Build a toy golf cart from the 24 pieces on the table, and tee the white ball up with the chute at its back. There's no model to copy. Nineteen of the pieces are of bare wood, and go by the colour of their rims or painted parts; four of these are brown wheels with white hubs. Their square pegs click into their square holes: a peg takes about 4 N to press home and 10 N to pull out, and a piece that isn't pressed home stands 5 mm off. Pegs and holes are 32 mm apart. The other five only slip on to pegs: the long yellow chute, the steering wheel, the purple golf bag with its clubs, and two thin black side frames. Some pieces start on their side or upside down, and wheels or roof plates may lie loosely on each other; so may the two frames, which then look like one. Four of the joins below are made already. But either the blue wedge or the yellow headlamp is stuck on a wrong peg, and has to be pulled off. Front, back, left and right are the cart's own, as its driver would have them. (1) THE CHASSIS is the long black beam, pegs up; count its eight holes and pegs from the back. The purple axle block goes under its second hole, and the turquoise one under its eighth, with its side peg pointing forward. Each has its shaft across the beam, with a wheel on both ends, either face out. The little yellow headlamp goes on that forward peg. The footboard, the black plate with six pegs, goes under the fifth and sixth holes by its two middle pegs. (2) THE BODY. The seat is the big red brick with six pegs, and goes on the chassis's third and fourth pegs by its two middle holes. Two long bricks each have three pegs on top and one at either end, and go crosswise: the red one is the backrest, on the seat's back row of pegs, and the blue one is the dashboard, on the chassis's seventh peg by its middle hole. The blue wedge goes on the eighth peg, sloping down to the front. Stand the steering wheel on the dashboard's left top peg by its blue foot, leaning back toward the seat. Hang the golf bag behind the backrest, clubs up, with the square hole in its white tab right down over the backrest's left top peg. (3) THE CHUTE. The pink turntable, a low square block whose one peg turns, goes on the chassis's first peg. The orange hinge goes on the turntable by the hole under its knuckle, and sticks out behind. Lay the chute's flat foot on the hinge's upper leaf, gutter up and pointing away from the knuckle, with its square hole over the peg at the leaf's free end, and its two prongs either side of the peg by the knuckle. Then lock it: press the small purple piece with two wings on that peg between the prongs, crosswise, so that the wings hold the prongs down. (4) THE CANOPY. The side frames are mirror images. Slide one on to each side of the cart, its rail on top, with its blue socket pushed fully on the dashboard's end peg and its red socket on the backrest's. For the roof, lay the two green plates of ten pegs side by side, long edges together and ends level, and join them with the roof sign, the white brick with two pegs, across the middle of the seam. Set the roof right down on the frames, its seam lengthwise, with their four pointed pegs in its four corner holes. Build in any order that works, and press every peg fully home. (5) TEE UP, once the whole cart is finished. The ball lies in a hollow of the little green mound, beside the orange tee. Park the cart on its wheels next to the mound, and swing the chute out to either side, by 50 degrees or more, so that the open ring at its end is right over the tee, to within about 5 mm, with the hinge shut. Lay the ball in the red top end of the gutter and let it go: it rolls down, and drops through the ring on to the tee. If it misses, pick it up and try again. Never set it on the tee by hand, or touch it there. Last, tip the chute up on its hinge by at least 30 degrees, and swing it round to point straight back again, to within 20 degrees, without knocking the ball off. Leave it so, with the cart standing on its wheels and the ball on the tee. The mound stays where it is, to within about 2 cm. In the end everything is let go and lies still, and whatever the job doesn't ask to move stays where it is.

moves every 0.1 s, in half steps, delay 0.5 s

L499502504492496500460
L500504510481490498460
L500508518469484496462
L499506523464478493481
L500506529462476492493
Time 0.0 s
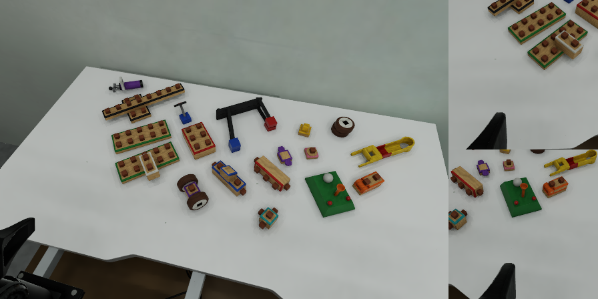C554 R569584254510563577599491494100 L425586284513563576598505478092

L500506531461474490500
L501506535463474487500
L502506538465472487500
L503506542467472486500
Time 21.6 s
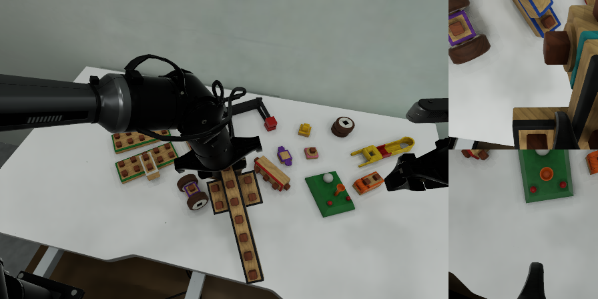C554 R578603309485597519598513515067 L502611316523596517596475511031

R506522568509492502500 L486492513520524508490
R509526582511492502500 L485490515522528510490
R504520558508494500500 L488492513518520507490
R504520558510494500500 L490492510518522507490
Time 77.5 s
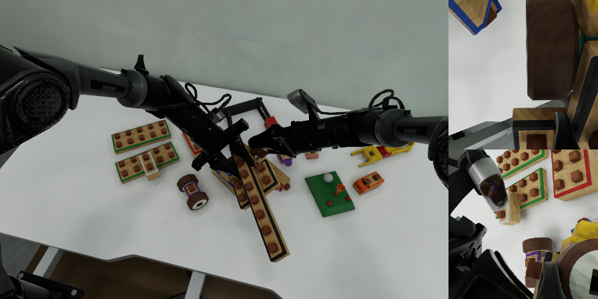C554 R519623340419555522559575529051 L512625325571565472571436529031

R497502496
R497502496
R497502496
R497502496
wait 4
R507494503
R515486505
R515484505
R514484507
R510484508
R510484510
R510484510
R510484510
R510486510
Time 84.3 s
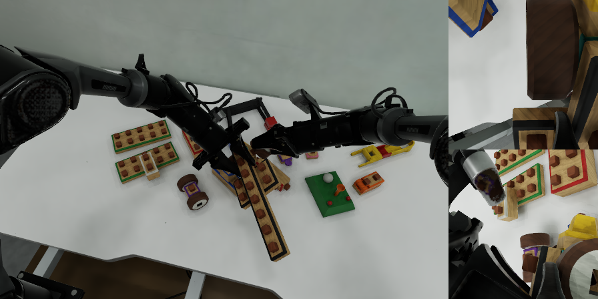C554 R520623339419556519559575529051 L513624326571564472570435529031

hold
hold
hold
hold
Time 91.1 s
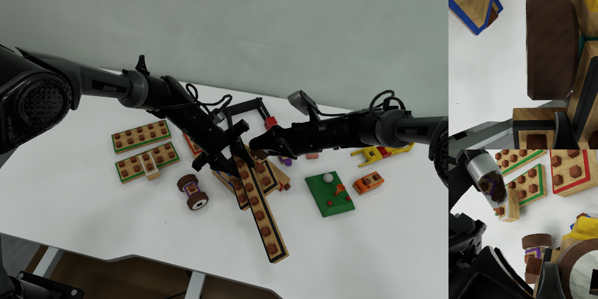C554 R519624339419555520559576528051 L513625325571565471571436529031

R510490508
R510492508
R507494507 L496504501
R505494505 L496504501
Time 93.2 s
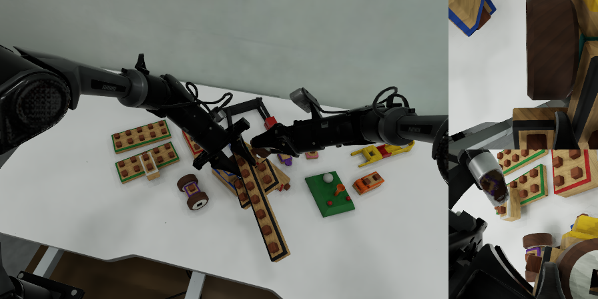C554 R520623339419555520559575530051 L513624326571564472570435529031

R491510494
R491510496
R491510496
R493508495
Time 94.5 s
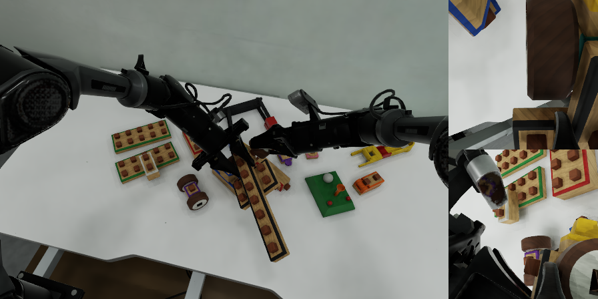C554 R519623340419555521559575530051 L512625326571564472570435529031

R508492500
R515484505
R515486503507490505490
R513488502516482509490
R509490504524476509490
R507492505527474511490
R507490505529474512490
R507492505529474512490
R509492506520484508490
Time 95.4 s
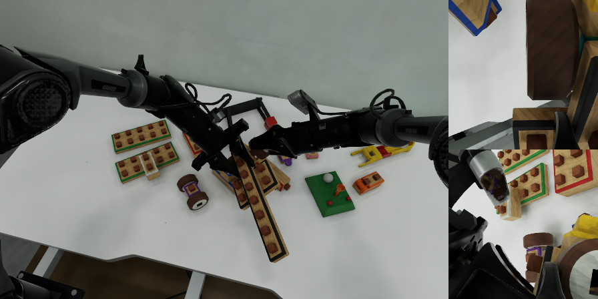C554 R519623338417552518555575536051 L512625325571564472570435529031

R509492506511492506490
R509492506505498503490
R509492506
R507492507
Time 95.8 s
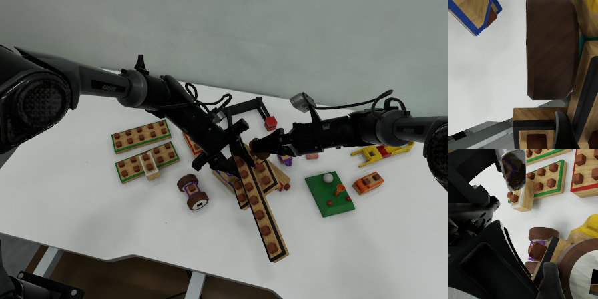C554 R519623338412546513545573552051 L512625325571564472570435529031

R507492507
R507492507
R505494505
R505494505
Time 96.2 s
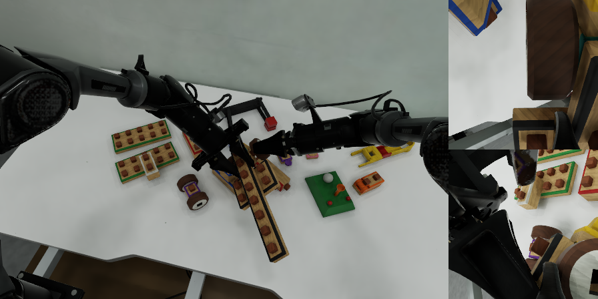C554 R519623338411544511542571556051 L512625325571564472570435529031

R505496503
R503498504
R503500504
R503500504
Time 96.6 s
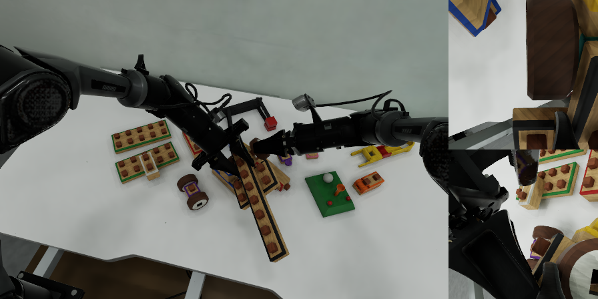C554 R519623338410543511541572557051 L513625326571564472570435529031

R503500504
hold
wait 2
R504496501
R509492504
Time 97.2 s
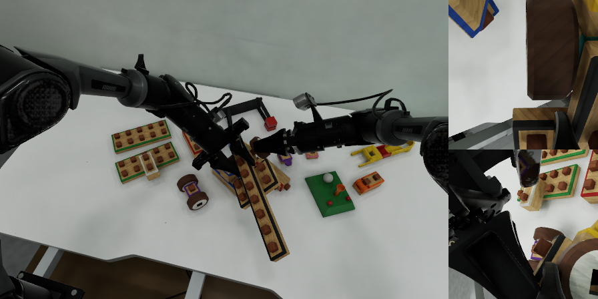C554 R519622339410542511541571557051 L513625326571564472570435529031

R509492504
R507490503
R502490498509498496490 L498500500505502495490
R497488496519496492490 L495500505512502489490
R493484493528494488490 L495502503516504487490
R488488490530492486490 L495502503517504484490
R488492490522494489490 L495502503514504489490
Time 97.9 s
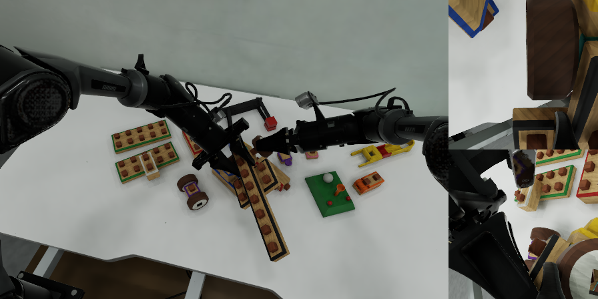C554 R521622340411543511542571557051 L513625326571564472570435529031

R486490491524494489490 L496502501516506487490
R485488489530494486490 L494502501517506484490
R488490492524496489490 L496502501514504487490
R486488493524494489490 L496502499513504485490
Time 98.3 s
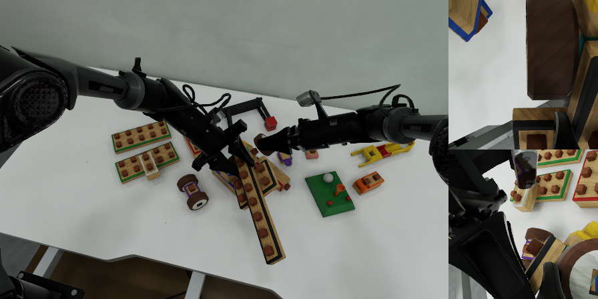C554 R521620339413546515544561566051 L512625325575561474566428522031

R486488493526494489490 L495500497515506483490
R489490494520496490490 L497500496510506488490
R491494496511498496490 L499498496505504493490
R493496497 L501500494
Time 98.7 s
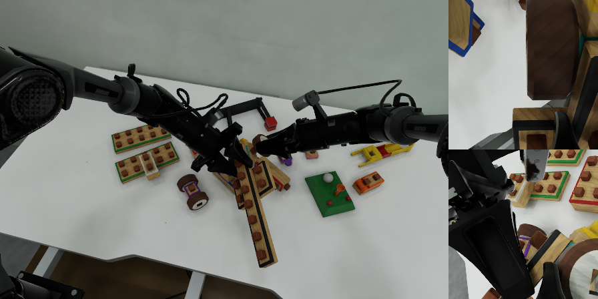C554 R520619338415550518544548576051 L512625325579557477560422514031

R493496497 L498502492
R493496497 L498502492
R493496497 L498502492
R494496499 L499500494
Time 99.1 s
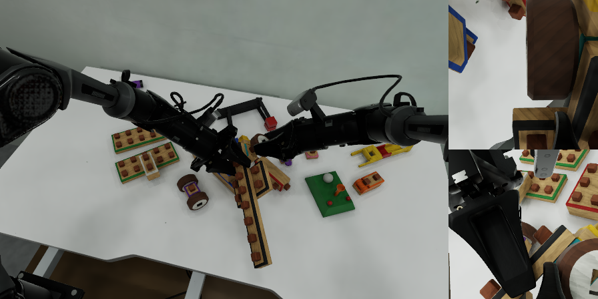C554 R520618337417552520544539581051 L511625326582554479556418508031

R496498499
hold
hold
hold
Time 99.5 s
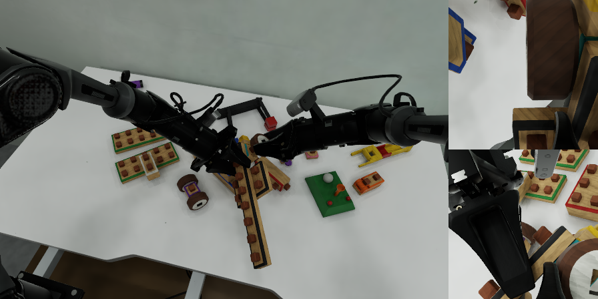C554 R519618337417552521544539581051 L511625325582553478556417508031

hold
R498500498
R494498499
R494500499
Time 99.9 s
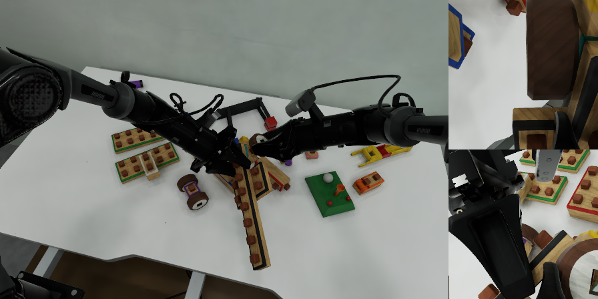C554 R519618337417552521544538581051 L511624325582553478556417508031

R496504499
R498504500
hold
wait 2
R498506500
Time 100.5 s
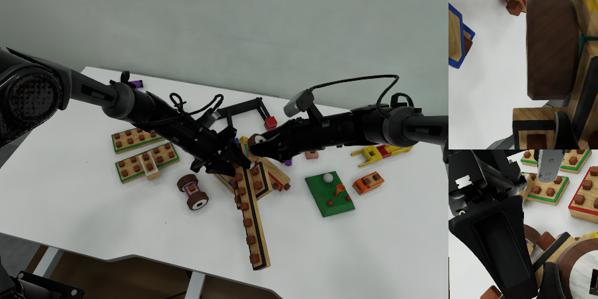C554 R518618337417552521544538581051 L511624325582553478556417508031

R496508499
R494510499
R493514497
R496514499
R500512498
R500512498
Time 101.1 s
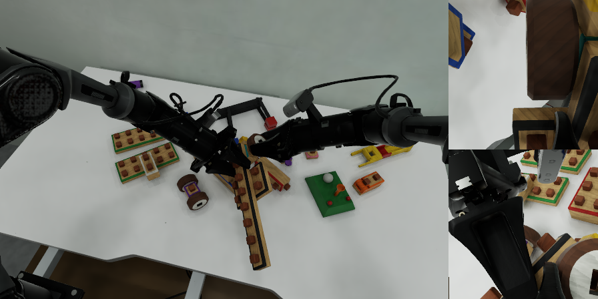C554 R518618337417552521544538581051 L511624325582553478556417508031

R500512498
R500512498
R500510498
R500508498
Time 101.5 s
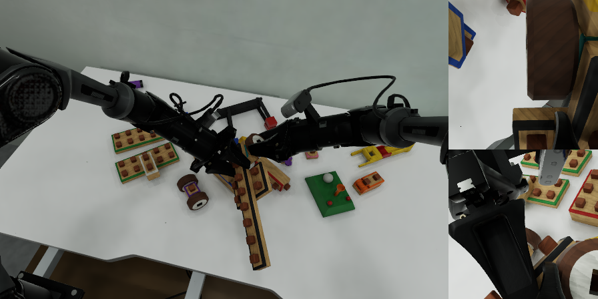C554 R517618337417552522544537582051 L511625325582553478556417508031

R500506498
R500506498 L502498502
R500504498 L503498504
L501496504
L501496504
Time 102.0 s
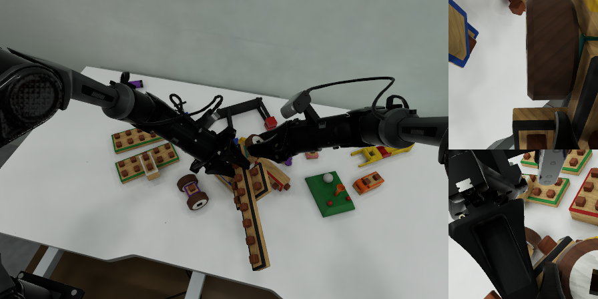C554 R517619337417552521544538581051 L511625325582553478556417509031

L501496504
L502496502
R499502496 L502496502
R501502496 L502496502
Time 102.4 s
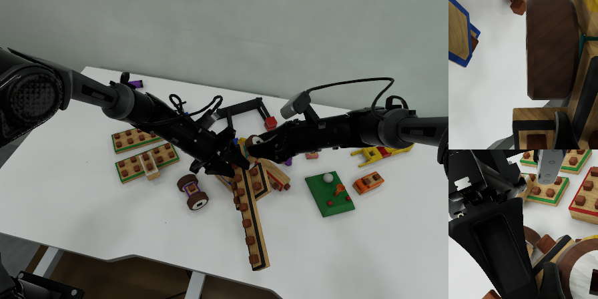C554 R517619337417552521545538581051 L511625325582553478556418509031

R501502494 L501496504
R501502494 L501498504
R501502496 L502496502
R501500496
R502496498
R502496500
R502498498
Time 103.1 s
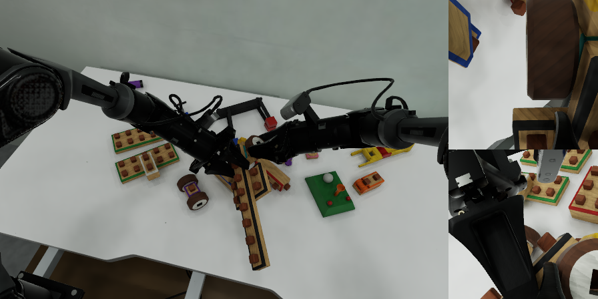C554 R517620337417552521545538581051 L511625325582553478556418509031

R502498498
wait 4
R492516491498496498490 L507484503503500495490
R482534483493494497490 L515468505504502491490
R481540479491494498490 L520458506506502489490
R481546475491492496490 L522450510507502484490
R483542477491492496490 L521452512507502486490
R485538477491494496490 L518454511507502486490
R488528482493494497490 L514466509506502489490
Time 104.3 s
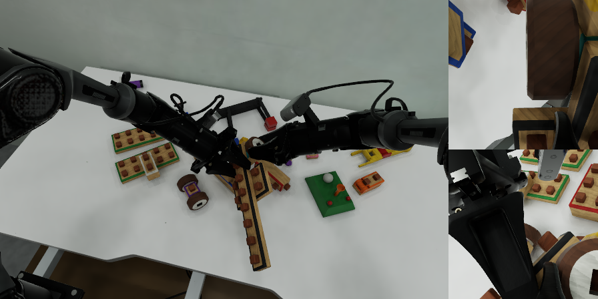C554 R517620336417552521545538581051 L511625325582553477556417508031

R491522487495496497490 L510474508506502491490
R492518491496496499490 L507480507505502493490
R494514493498498498490 L506484507503502495490
R495510495 L503490505
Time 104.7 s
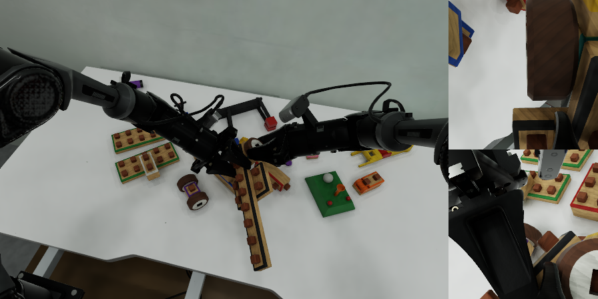C554 R516621336417552521545538581051 L511625325582553477556417508031

R497506496500498498490 L501494504504500497490
R498502500 L500498502502500498490
R500500502500500500490 L498504500502502500490
R500498502 L498504500
hold
L498504500
L498502500
L498502500
hold
hold
R500500502502500500514
R500500502502500500511
R500500502500500500508
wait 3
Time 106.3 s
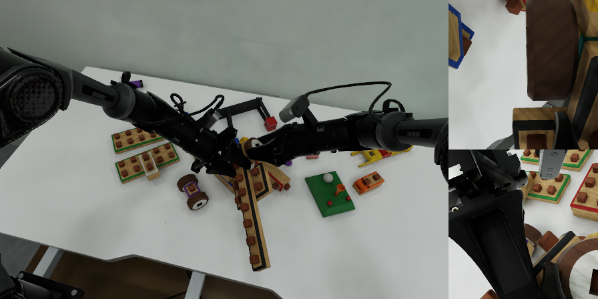C554 R516621336417552521545538581057 L511625325582553477555417506031

hold
hold
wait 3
R523484493 L471500508
R547470488 L442496516
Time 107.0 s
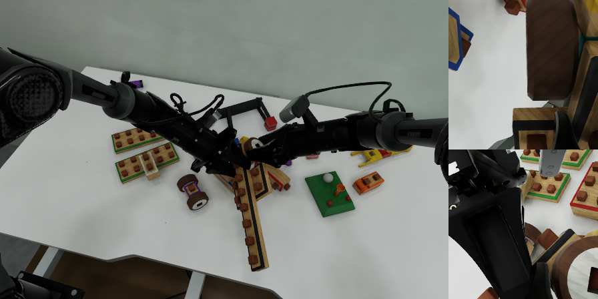C554 R517621336417552521545538581061 L511625325582553477555417506031

R542472487 L446496515
R558476484 L465488499497496507490
R570478484 L484480481495494513490
R584476481 L490478471491492516490
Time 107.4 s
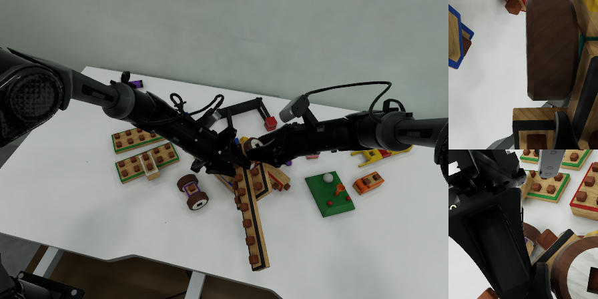C554 R517620336417552520544539581061 L509624326582552477555417508031

R575456477497508496500 L500486469490488522490
R561438471493514495500 L505496466489484525490
R543436473489516496500 L510504467491484524490
R548448466481522496500 L511508465489480527490
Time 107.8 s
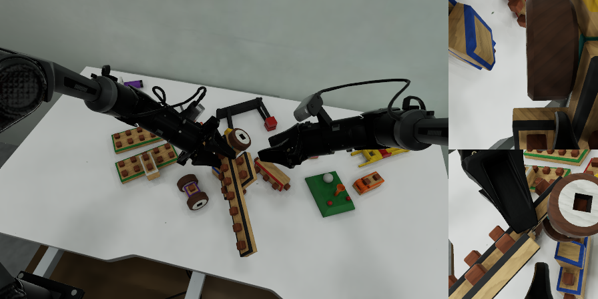C554 R527617333417552519543540581061 L503621329582554482556418514031

R558460455474530493500 L511510465488476531490
R546474466480524494500 L507510472491482524490
R548480464480526494500 L507512472491482524490
R555482460476530493500 L508514470489480527490
